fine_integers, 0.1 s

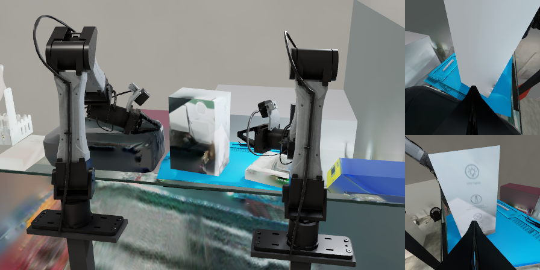R 343 -92 126, 41 91 -8, 90 -42 -13, 0. L 380 167 118, 33 -87 -36, -93 -37 4, 0. Camera -841 -181 580, 92 16 -36, 17 -99 0
34274,-9151,12625,-16250,-9043,-13773,0,38028,16731,11838,17987,-11788,11994,0

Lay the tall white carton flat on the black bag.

34272,-9151,12635,-16250,-9042,-13773,0,38196,16740,12897,17747,-11992,12324,48
